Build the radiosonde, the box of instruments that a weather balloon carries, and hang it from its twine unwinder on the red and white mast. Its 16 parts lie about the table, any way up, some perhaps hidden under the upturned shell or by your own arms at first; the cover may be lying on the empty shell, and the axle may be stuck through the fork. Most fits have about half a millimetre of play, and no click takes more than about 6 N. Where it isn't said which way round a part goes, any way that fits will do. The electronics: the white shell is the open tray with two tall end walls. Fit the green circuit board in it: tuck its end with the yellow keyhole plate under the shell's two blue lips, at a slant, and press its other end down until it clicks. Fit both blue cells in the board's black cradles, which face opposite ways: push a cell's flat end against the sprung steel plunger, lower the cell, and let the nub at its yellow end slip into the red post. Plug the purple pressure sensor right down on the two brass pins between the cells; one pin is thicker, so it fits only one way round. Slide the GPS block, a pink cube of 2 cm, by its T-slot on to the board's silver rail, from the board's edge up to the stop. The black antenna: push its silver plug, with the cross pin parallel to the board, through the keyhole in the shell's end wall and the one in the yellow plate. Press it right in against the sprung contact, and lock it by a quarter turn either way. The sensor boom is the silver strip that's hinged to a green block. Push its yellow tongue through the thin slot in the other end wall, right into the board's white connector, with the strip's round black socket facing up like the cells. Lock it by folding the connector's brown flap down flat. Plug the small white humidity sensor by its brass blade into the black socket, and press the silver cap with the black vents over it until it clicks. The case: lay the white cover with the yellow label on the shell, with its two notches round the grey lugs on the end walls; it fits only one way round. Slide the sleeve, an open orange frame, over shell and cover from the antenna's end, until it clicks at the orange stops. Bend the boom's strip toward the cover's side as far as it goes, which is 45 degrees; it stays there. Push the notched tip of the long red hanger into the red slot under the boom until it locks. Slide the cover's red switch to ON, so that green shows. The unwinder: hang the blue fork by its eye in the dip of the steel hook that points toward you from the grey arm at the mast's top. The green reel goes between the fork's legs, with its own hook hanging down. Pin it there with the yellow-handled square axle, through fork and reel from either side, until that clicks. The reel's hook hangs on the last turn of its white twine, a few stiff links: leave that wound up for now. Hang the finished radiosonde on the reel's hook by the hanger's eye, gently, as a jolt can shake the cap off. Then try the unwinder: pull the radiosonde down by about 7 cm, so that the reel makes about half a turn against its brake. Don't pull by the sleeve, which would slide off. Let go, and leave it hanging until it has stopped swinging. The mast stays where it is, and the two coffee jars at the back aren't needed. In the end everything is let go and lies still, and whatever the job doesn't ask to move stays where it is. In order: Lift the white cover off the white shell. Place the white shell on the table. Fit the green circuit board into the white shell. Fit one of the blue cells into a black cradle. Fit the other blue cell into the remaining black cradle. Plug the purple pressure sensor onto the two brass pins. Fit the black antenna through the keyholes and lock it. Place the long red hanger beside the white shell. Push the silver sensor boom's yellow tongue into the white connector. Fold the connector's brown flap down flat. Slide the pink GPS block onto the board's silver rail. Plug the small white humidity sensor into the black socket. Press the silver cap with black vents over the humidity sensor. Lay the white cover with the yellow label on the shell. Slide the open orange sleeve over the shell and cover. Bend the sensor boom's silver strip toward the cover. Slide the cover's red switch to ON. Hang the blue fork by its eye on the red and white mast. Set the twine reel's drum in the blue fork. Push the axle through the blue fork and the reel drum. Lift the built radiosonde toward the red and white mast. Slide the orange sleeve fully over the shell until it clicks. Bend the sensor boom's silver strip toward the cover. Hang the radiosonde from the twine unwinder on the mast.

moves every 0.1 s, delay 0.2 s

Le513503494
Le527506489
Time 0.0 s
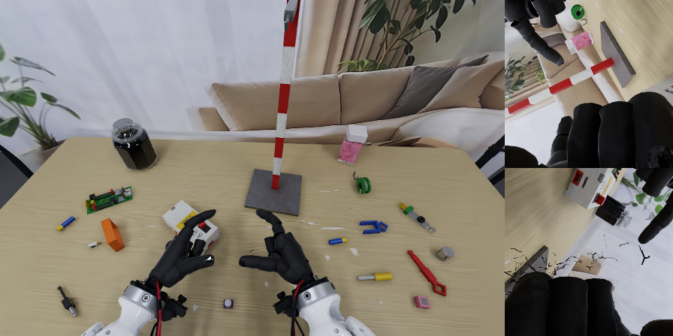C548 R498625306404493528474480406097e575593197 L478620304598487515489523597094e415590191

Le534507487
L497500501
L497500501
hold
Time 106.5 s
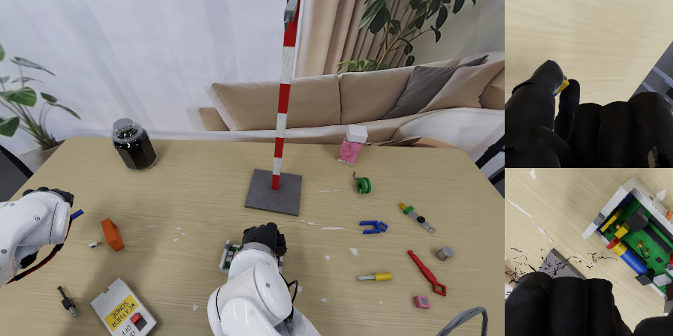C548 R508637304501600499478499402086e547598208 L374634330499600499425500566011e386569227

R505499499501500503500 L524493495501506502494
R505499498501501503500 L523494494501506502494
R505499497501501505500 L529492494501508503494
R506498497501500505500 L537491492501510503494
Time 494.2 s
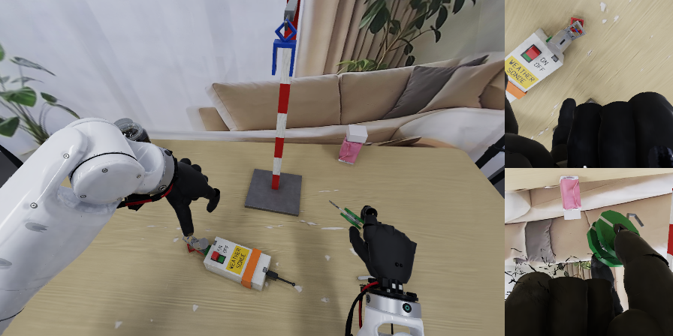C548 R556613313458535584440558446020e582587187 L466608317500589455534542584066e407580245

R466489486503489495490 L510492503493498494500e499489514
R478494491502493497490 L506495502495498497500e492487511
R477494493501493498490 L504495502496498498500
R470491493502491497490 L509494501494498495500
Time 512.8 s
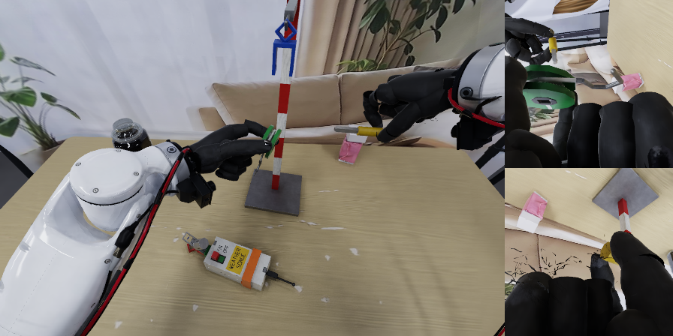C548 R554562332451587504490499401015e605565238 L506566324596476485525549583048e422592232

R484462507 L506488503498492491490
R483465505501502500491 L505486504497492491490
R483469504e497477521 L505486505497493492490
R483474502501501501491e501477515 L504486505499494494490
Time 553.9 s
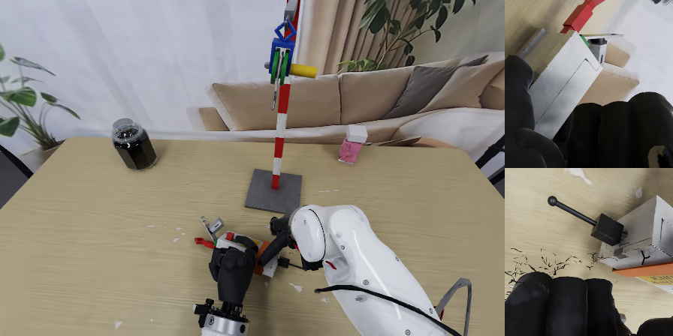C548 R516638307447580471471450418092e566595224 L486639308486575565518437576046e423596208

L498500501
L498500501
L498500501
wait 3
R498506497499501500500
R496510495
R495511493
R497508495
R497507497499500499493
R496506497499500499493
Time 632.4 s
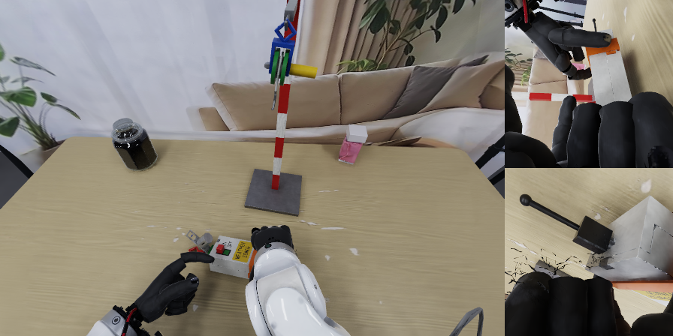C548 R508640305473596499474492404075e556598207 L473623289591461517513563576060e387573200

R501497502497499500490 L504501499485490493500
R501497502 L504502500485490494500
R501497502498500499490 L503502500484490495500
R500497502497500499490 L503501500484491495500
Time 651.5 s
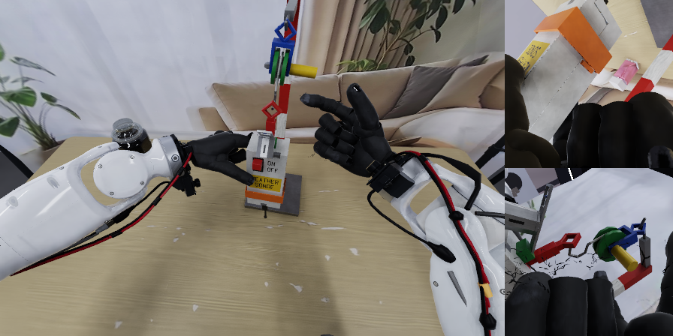C548 R525547326447420527543447427069e567596215 L500586330583531453547507588044e398565253

L501504508
L501505507
L501504507
L501506506
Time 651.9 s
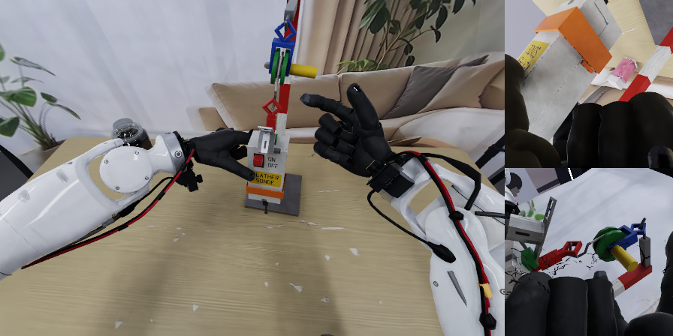C548 R525547326447420527543447427069e567596215 L501587333583531453547507588044e400565255

L500506505
L501507504
L502506504
L503505504501500499490
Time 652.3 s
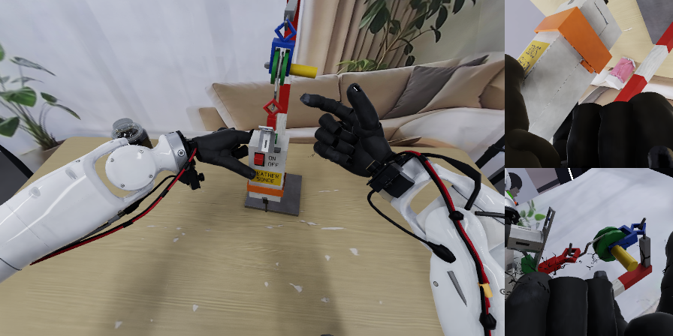C548 R525547326447420527543447427069e567596215 L501588336583531453547507588044e402565257

L503504505502500499490
L504505505
L504505505502500500490
L504504505
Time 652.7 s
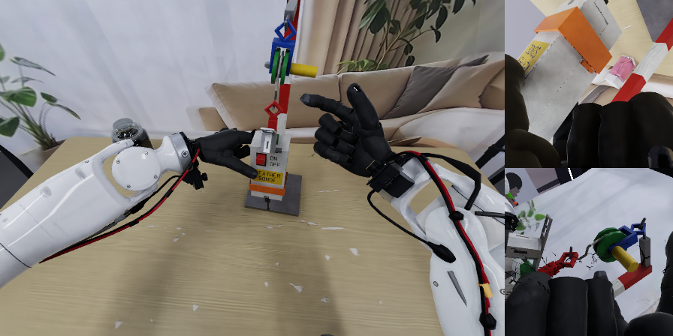C548 R525547326447420527543447427069e567596215 L502590337583531454547505588044e404566258

L503504505
L504504505502500500490
L504505505
L502504502
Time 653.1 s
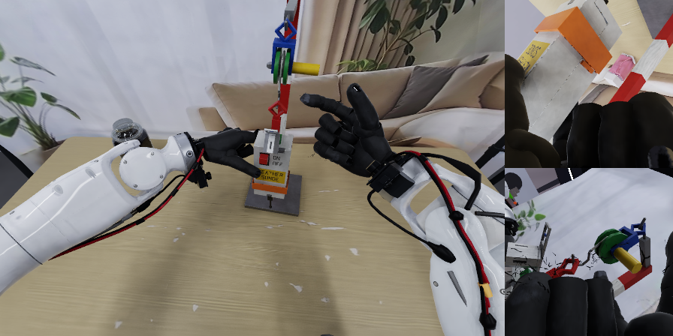C548 R525547326447420527543447427069e567596215 L504591339583532454547503588044e407567259

L500503501
L499503500
L499502500
L500502499
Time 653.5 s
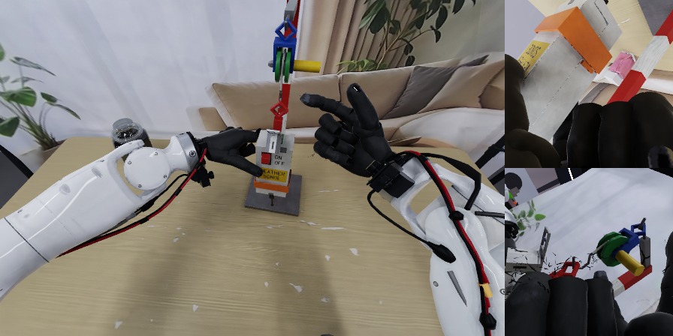C548 R525547326447420527543447427069e567596215 L505592340583532455547502588044e408567260

L500502499
L500502500
L499502500
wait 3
L500506501501500500490
L500511503502500500490
L500514503502500500490
L500517502502500500490
L500518502502499500490
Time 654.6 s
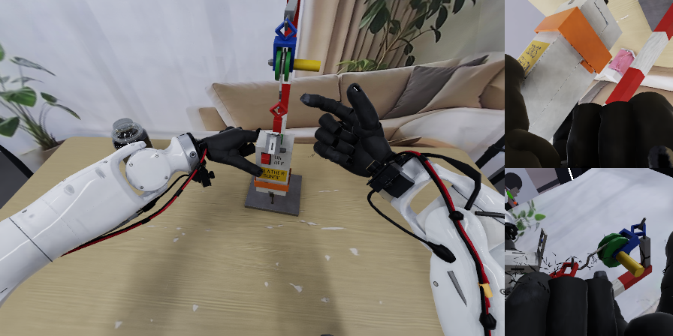C548 R525547326447420527543447427069e567596215 L505593341583533456547499588044e409567260

L500517502502499501490
L500516502502500501490
L500516502
L500517502501500500490
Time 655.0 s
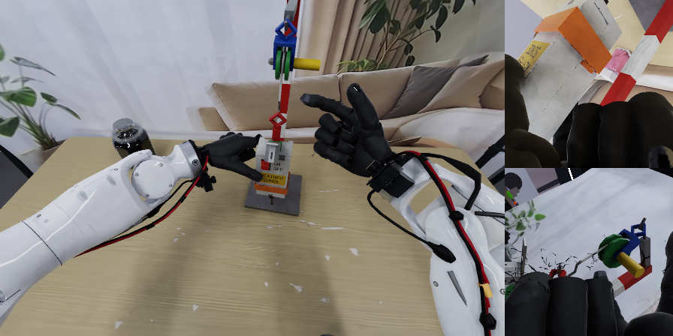C548 R525547326447420527543447427069e567596215 L505598343584534458547495588044e412569261

L500517503502499500490
L500516502502499500490
L500514501
L500512501501500501490
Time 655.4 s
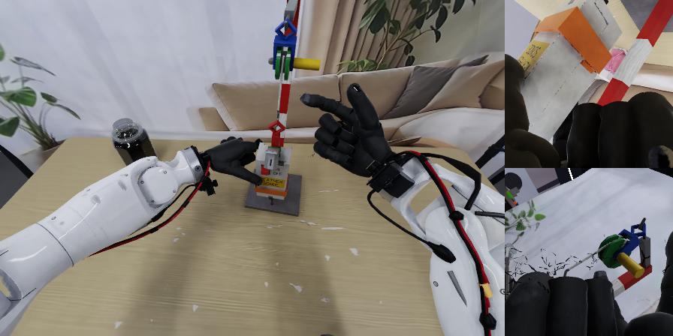C548 R525547326447420527543447427069e567596215 L505603344584535459546491588044e415570261

L500511501
L500510501501500500490
L500510501
L500509501501500501490
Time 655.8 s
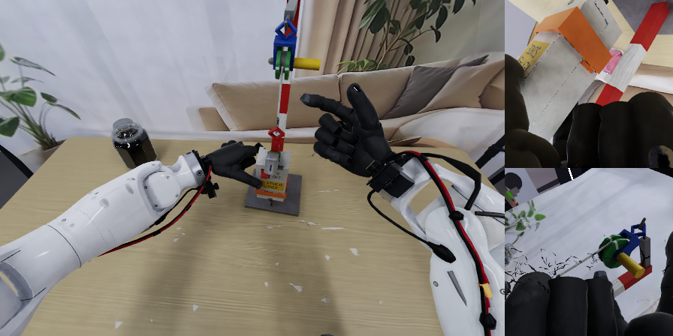C548 R525547326447420527543447427069e567596215 L505606345584536460546489588044e417571262

L500507500
L500504500
L501502500
L500502500
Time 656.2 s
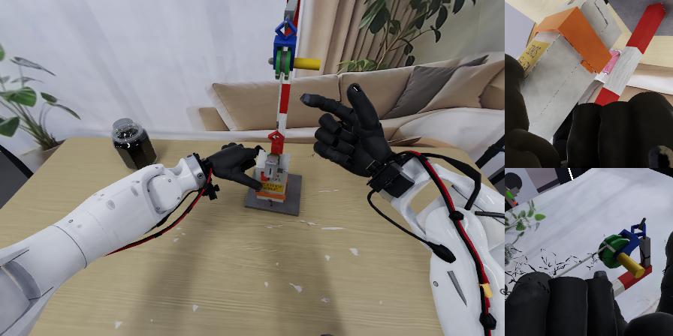C548 R525547326447420527543447427069e567596215 L505608345584537461546488588044e419571262

L500502500
L500502500
L500502499
L500502499
hold
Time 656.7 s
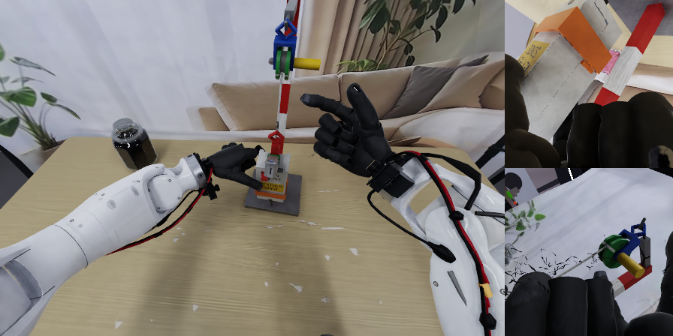C548 R525547326447420527543447427070e567596214 L505608346584537461546488588044e419571262

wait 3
R504500497 L500500500500500500527
R508500493 L500500500500500500527
R510500491 L499502501500500500522
R510500491 L498502502500499499505
R509500491 L499502502
R509501490 L500502502
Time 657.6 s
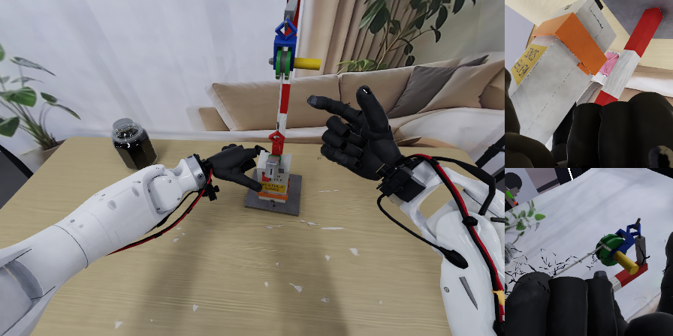C548 R527547324447420527543447427070e568596213 L505609345584537461546489588063e420571262

R509501490 L499501502
R510501491 L498501502
R510500491 L489495505
R509500491 L482490508
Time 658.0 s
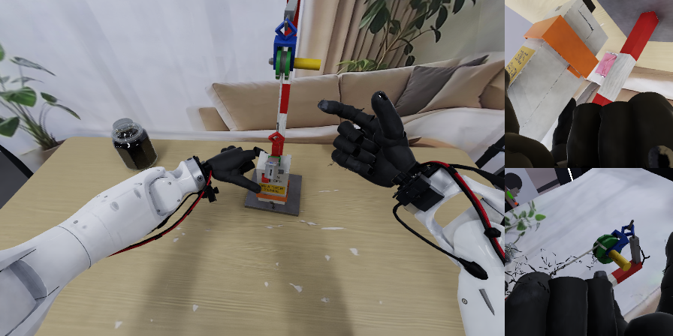C548 R532547320447419527543447427070e570596209 L504611346584537461546489588064e420571262

R509500490 L476486511
R509500490 L475486510
R510500491 L472487505
R509501491 L470488500
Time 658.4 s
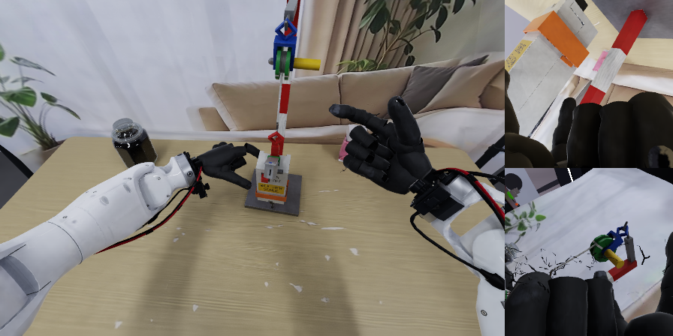C548 R536547317447419527543447426070e572595205 L497609348584537460546489588064e418570263

R509501491 L470490490
R507500492 L473494483
R506500494 L477497482
R503500496 L487497490
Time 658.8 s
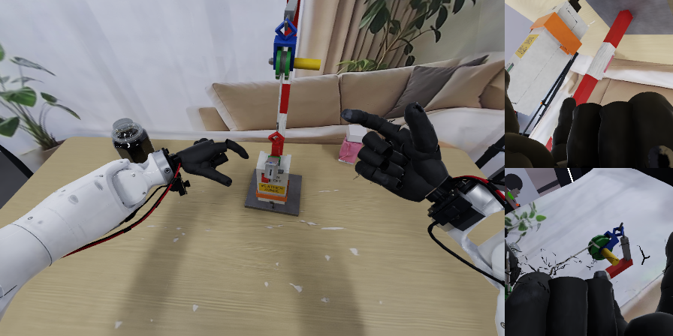C548 R539547314447419527543447426070e573594202 L486606346584537461546489588064e410568260

R502500497 L490496492
R502500496 L490495492
R502500496 L488496492
R502500497 L491496494
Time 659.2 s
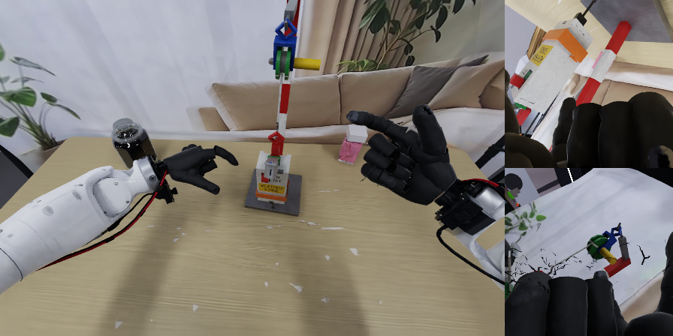C548 R541547312447420527543447426070e574594201 L480606341584537461546489588064e403568255

R501500497 L493497495
R501500497 L494497496
R501500497 L494496496
R501500497 L494496497
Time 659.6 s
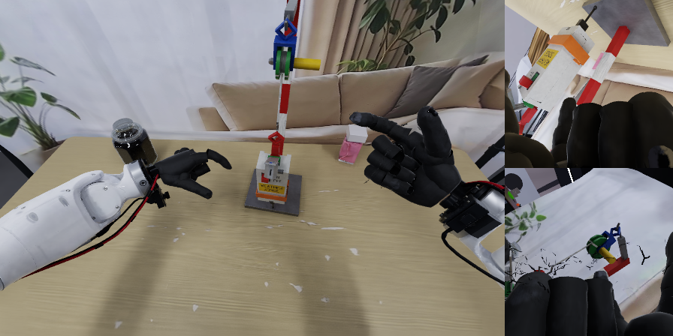C548 R542547312447420527543447426070e574594200 L476606338584537461546489588064e399567252

R501500497 L494496497
R500500498 L496496498
L498496499
L499496501
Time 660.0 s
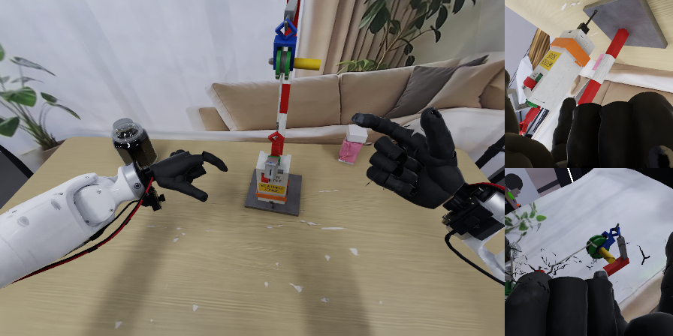C548 R542547311447420527543447426070e574594199 L474606337584537461546489588064e397567250

L499496501
L500496501
L500497501
L500498501
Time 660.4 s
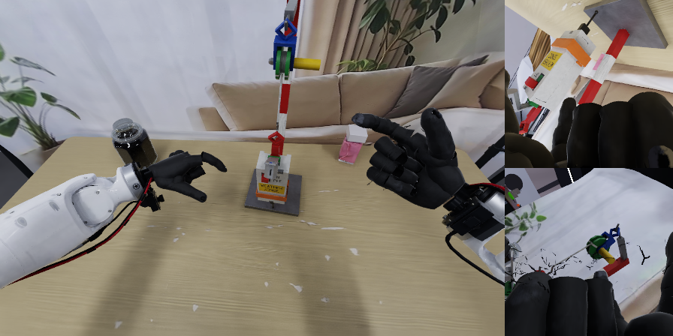C548 R542547311447420527543447426070e574594199 L474605336584537461546489588064e397567250

hold
hold
hold
hold
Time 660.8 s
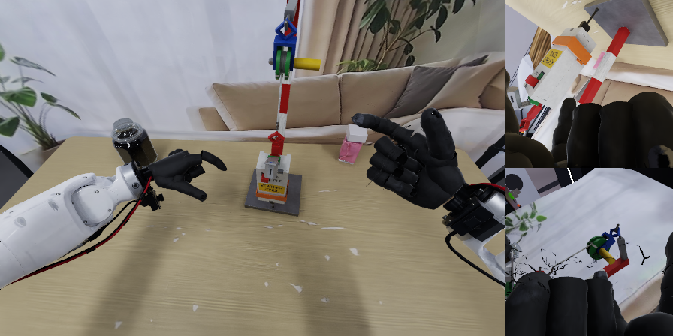C548 R542547311447420527543447427070e574594199 L474605336584537461546488588064e397567250

hold
hold
hold
hold
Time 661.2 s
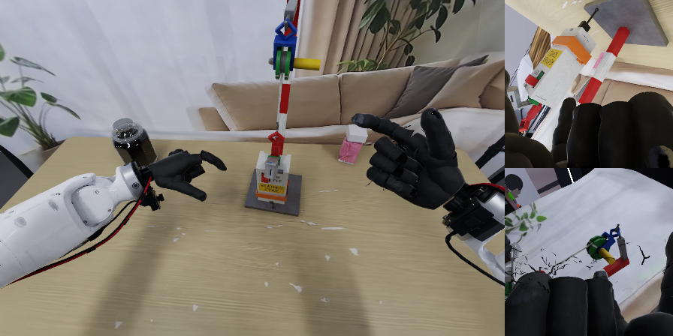C548 R542547311447420527543447427070e574594199 L474605336585537461546488588064e397567250

hold
hold
hold
hold
